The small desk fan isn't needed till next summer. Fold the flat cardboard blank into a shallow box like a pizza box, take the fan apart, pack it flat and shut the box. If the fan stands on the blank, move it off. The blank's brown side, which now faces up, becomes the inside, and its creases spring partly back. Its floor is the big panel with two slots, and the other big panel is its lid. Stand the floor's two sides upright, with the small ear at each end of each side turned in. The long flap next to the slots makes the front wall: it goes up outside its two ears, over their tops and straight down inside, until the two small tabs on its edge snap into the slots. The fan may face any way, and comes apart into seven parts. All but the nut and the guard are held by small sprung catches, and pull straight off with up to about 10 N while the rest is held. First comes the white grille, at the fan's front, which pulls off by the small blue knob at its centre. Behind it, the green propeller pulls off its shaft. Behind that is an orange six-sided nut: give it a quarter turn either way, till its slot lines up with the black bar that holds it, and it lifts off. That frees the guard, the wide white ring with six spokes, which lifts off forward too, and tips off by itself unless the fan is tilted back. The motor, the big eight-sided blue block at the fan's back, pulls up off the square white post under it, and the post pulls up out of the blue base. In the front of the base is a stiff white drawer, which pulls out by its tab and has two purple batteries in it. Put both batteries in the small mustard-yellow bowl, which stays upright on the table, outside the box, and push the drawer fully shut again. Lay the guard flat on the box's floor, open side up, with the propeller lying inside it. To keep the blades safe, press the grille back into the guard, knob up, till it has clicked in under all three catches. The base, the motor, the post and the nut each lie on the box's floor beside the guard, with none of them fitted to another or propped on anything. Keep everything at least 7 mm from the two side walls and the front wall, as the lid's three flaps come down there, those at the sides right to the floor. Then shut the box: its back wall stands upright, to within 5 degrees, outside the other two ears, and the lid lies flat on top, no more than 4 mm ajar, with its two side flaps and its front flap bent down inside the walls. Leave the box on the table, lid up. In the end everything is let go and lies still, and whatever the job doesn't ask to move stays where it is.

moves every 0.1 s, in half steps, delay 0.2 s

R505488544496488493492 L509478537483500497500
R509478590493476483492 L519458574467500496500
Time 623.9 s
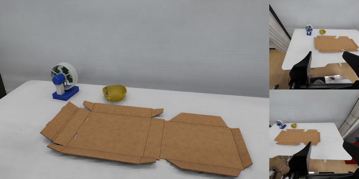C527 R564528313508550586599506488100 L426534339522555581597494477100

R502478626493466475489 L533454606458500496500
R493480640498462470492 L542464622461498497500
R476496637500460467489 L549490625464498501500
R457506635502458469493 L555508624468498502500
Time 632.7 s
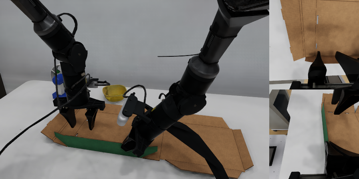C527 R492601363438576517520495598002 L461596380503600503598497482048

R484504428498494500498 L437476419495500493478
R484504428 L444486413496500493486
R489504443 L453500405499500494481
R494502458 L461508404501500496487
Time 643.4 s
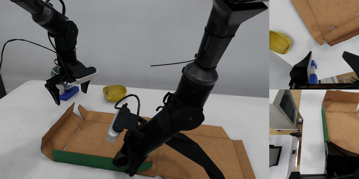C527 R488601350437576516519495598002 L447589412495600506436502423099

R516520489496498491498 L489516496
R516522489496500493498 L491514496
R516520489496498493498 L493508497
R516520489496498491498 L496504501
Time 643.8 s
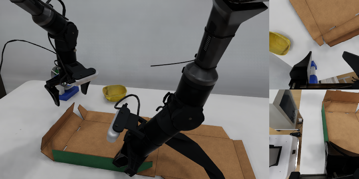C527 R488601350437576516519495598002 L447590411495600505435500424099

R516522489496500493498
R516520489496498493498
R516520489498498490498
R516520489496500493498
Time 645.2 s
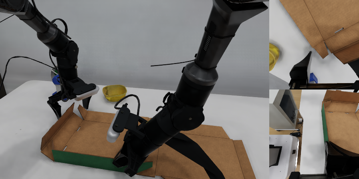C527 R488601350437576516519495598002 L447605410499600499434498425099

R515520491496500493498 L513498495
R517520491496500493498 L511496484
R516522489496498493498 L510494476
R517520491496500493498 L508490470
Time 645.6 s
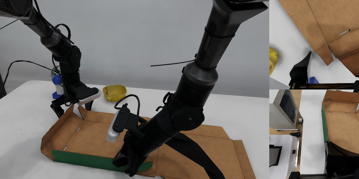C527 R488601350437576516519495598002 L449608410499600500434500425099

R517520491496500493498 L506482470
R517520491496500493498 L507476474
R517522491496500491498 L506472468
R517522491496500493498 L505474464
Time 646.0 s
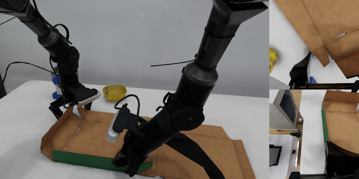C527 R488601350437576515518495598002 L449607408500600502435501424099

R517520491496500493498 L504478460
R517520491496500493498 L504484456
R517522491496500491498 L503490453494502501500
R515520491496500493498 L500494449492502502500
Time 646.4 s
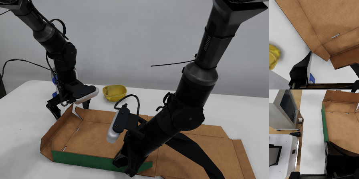C527 R488601350437576515518495598002 L448603405501600504436503424099

R517520491496500493498 L502498457492502502500
R515520491496500493498 L503502463490502502500
R517520493496500493498 L504504469490502502500
R517520491496500491498 L502504471490502502500
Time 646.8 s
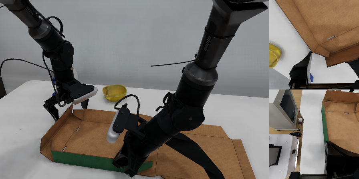C527 R488601350437576515518495598002 L448601403501600505436505424100

R517520491496500493498 L503504473490502502500
R517522491496500493498 L503504473490502502500
R517520491496500493498 L502502477492502502500
R517520491496502491498 L501500485
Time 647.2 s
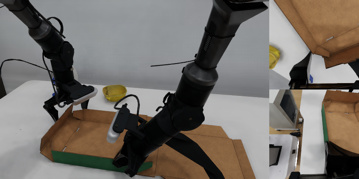C527 R488601350437576515518495598002 L448602401501600504435503424100

R517522491496502493498 L501498494
R517522491496500493498
R517520491496500491498 L503496504
R517520491496500491498 L503498504
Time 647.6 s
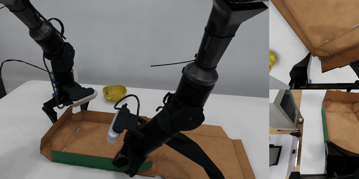C527 R488601350437576515518495598002 L448602398500600500435500424100

R517522491496502493498 L501498504
R517522493496502493498 L503498504
R515520493496500493498 L503498504
R517522491496500491498
R517520493496502493498
R517520493496500493498
R517520491496500491498
R515520491496502493498 L512492498494494509500
R517522493496502493498 L523486493485490519500
R517520493496500491498 L531480492479490527500
R517522491496500491498 L529482492477492529500
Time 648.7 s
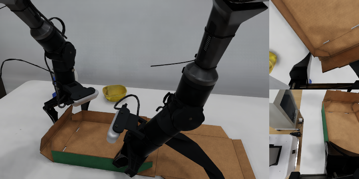C527 R488601350437576515518495598002 L449601398498600498435497424100

R517522493496502493498 L533484490480494524500
R517522493496500493498 L535488489485496519500
R517520493496500491498 L539494490490498512500
R515520493496502493498 L539502490496498509500
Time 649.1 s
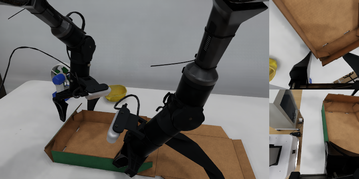C527 R488601350437576515518495598002 L455597397485598487438480424100

R515520493496500493498 L539508490500496502500
R515520493496500493498 L541514492505496495500
R515520493496502493498 L532528496516496478500
R515520493496500493498 L527540501528494464500
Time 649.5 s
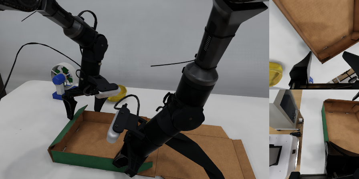C527 R488601350437576515518495598002 L461596395481597485438476425100

R515522493496500493498 L508530509528468468500
R515520493496500493498 L492514522526444477500
R515520493496500493498 L480518524516422487500
R517520493496500493498 L474520525509412492500
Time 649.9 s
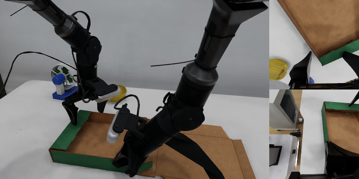C527 R488601350437576515518495598002 L463597394495600496440493420100

R515520493496500493498 L469512527505410495500
R515520493496500493498 L462508526504410497500
R517522493496500493498 L459508520502412498500
R515522493496500493498 L458508514502412498500
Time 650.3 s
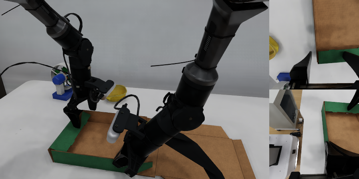C527 R488601350437576515518495598002 L461599396499600499480499402100

R515520493496500493498 L457506508504412497500
R517520493496500493498 L458506502504412499500
R515520493496500493498 L462506495504412499483
R515520493496500493498 L467506488504412499483
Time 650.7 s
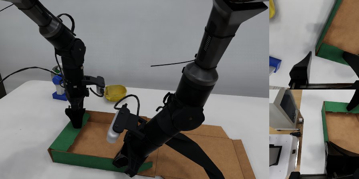C527 R488601350437576515518495598002 L455599396500600498526498403100

R515520493496500493498 L474506483506414499471
R515520493496500493498 L480506481506412499479
R515520493496500493498 L488506482506414499470
R515520493496500493498 L493508483504414499479
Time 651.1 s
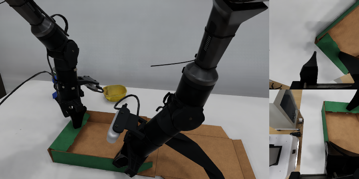C527 R488601350437576515518495598002 L452599391500600497566498425068

R515520493496500493498 L497508486504414499473
R515520493496500493498 L498508488504414501482
R515520493496500493498 L497516494505440503489
R515520493496500493498 L496522499504468507500
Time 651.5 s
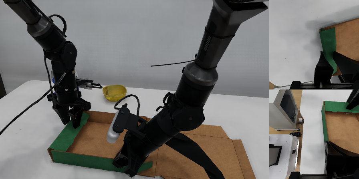C527 R488601350437576515518495598002 L453599387501600499593499463031

R515520493496500493498 L498526502504488509500
R515520493496500493498 L498532500502496512500
R515520493496500493498 L496538503503496514500
R517520493496500493498 L496540503503498516500
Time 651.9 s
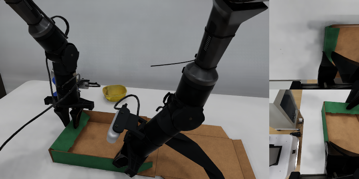C527 R488601350437576515518495598002 L453600386498600501598502481024

R515520493496500493498 L495530507502498512500
R515520493496500493498 L494522509504498507500
R517522493496500493498 L492516510503498504485
R515520493496500493498 L488514511502496502485
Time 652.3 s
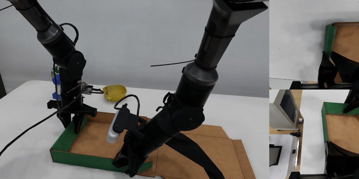C527 R488601350437576515518495598002 L453603385492600502598509481024

R515520493498500492498 L490514510502498502483
R515520493498500490498 L493514507500498502487
R515520493498498490498 L495514507500498500492
R515522493498498490498 L495514507502498500492
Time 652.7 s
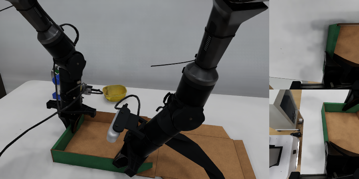C527 R488601350437576515519496598002 L453603386490600502598510482009

R515522493498498490498 L495514507502498500492
R515520493498498490498 L495514507
R515520493498498490498 L495514505
R515520493498498490498 L497512505
R515522493500498490498 L497512505
R515522493500498490498 L495512505
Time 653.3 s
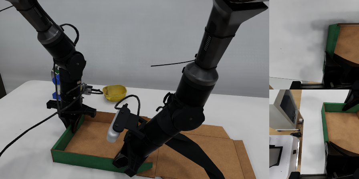C527 R488601350437576515519497598002 L453603386490600502598510481009

R515520493500498490498 L495512505
R517520493500498490498 L497512505
R515522493500498490498 L497512505
R515522493500498490498 L497512505
R517522493500498490498 L497512505
R515522493500498490498 L497512505
R515522493500498490498 L497512505
R507510496499498496498 L497512505
R498500500500500500498 L495512505
R500502500500500500514 L495512505
R500502500500500500514 L497512505
R498500500500500500510 L497512505
R490486510503500506500 L497510505
R486482511504500507500 L497510505
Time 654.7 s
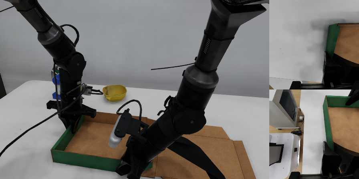C527 R491604348440579513520498598015 L452604386490599502598510481009

R486482511504500507500 L497510505
R500460508504500507500 L497510505
R513438504503500506500 L497510505
R531436492512500498495 L497510505
R548446483522502489495 L497510505
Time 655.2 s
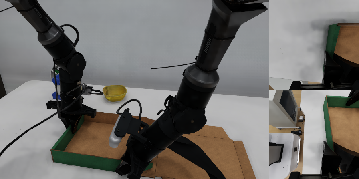C527 R491602348440579513519498598015 L452604386490599502598510481009

R553474477535504481486 L495510505
R545492481535504479489 L495510505
R540498484540506476500 L497510505
R535498491535506479500 L497510505
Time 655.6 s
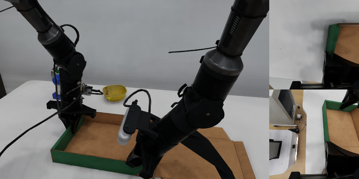C527 R498595344445580522518486597001 L453604385490599502598510481009

R527518501524504487500 L497510505
R514534511514504497500 L497510505
R506532529509504502500 L497510505
R507522546504504501500 L497510505
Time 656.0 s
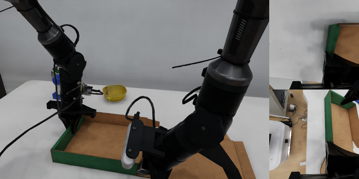C527 R503598340454582534516469594000 L453604385490599502598510481009

R508506562504504501500 L495510505
R502496571505502503500 L495510505
R513480565 L497510505
R526468560 L497510505
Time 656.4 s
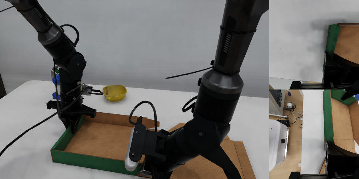C527 R504602346455581536517468593000 L453604385490599502598510481009

R537450574506502501500 L497510505
R542438588512504498500 L497510505
R533448616517504495500 L497510505
R523464636520506490500 L497510505
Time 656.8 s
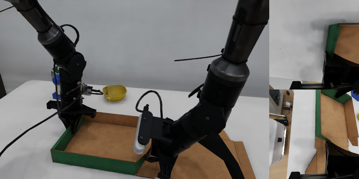C527 R509599355455582536516468593000 L453604385490599502598510481009

R517474648522506489500 L495510507
R519484647520508488500 L495510505
R522488644520508486500 L497510505
R522488644520508486500 L497510505
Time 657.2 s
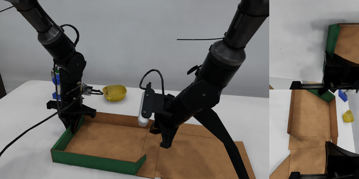C527 R512594376460579546516457589000 L453604385490599502598510481009

R519496629518508488500 L497510505
R516506613517506491500 L497510505
R507528568511504494500 L497510505
R500544533506504497500 L497510505
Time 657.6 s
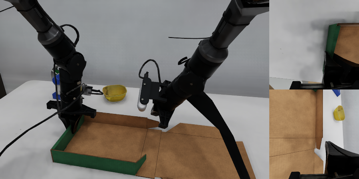C527 R515594397467577555515447584000 L453604385490599502598510481009

R493534495 L495510505
R488516478505504503500 L495510505
R479496465507502505500 L497510505
R480490459505502503500 L497510505
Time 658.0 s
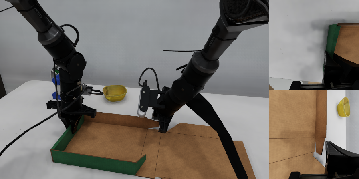C527 R516602400471578556514446583000 L453604385490599502598510481009

R481488455 L497510505
R481486455 L497510505
R487482476507502503500 L497510505
R491480496507502505500 L495510505
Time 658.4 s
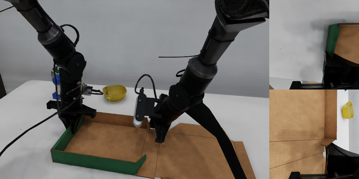C527 R513604391471578555514447583000 L453604385490599502598510481009

R496478509507502505500 L495510505
R496478513507502505500 L497510505
R496478513507502505500 L497510505
R496478513507504505500 L497510505
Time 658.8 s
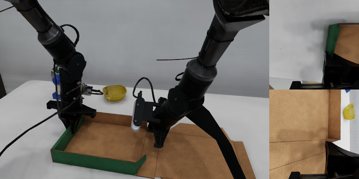C527 R512604388471578555513446583000 L453604385490599502598510481009

R498482511505502503500 L497510505
R499490506 L497510505
R500496502 L497510507
L495510505
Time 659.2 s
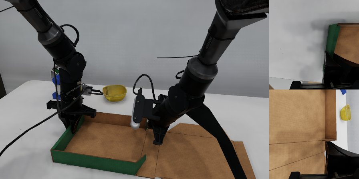C527 R511602389470576557515445582000 L453604385490599502598510481009

L495510505
R527470493498502502514 L497510505500498500516
R552440484496506503505 L497510505500498500516
R557442466484524511500 L495458507502498500516
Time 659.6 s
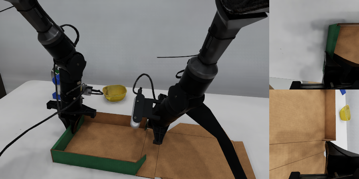C527 R511601389470576557515444582002 L452604385490599502598510481010

R552464453469542518500 L498394513504498499506
R543486439460554524510 L482392542523502491513
R542492433456560525511 L464418566540506484511
R541492431458562525511 L444458599557508477518
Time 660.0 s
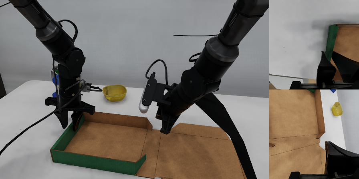C527 R518591385472578556532452582002 L451598386489599502598511482031

R542490433458566525506 L432478619566512475514
R539490431460568522509 L428480632572514474519
R539490431461570522506 L429478636575516475513
R541490431463570518508 L431476636575516477519
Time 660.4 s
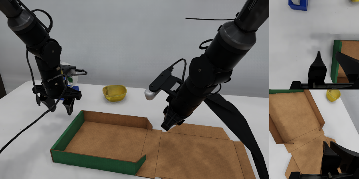C527 R524587375478585548564476573017 L441593400501596529598504482055

R541490431464570515506 L428482630576516481513
R541490431468570512509 L427484628576516481519
R539488429468570512506 L427482626578518481514
R539488429469572510509 L455476590557514487507
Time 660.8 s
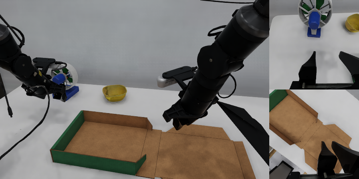C527 R531583366485591540591496542027 L428593421516576563597499477080

R541488429471572508506 L481472551535510493500
R541488427473574507509 L500472522516506499500
R541488427474574505506 L505476515510504500500
R541486427476574503509 L503480514508502500500
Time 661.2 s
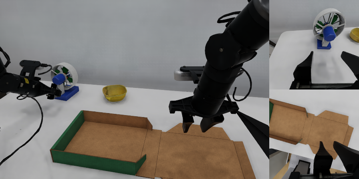C527 R536580356493595531600507502038 L420594433525556579596498472090

R543486428478574500506 L503480514506502501500
R545486428479576498509 L502484510506502501500
R545484428481576498506 L501488506
R545484426483576495508 L501490504
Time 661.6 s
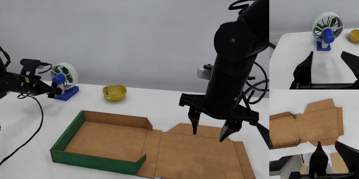C527 R542576346500597523591510459049 L421593434526554580596498471090

R545484426484576493506 L500492502
R547484426486576491509 L498494502
R549482425487576488506 L498494502
R536490446490552490500 L500496502
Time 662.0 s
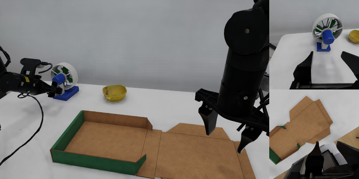C527 R547572336507599516565507424060 L421592435526554580595498470090

R524498467490526490500
R515502483492506491500
R512502489495500493500
R512502489495498493500
